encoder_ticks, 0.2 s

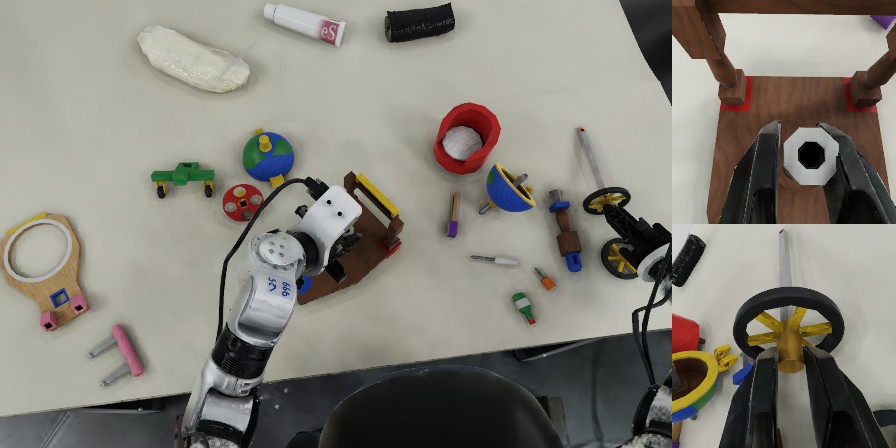R joints -23 -49 -27 45 58 47 32, 321 -381 36, 90 12 -43, -24 -68 -70, 14. L joints -47 18 -17 -7 6 65 -45, 334 -4 52, 43 -64 -64, -83 -56 0, 20. Camera 94 49 686, 37 -5 -93, -13 -99 0
1783,1486,1741,2555,2702,2582,2417,14,1514,2249,1856,1964,2118,2790,1535,20

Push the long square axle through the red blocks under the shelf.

1783,1486,1741,2555,2702,2582,2417,0,1487,2290,1842,1924,2110,2829,1486,0
